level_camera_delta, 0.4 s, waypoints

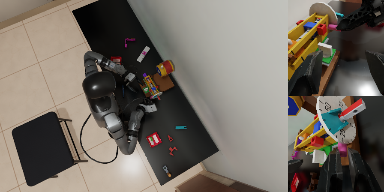R 37 1165 317, 48 45 75, 34 70 -63, 12. L -36 1146 384, 72 30 -62, -65 0 -76, 60. Camera 1257, 0 96 28, 100 0 0

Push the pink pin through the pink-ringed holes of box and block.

R503500500500501499488 L500500500500500500501
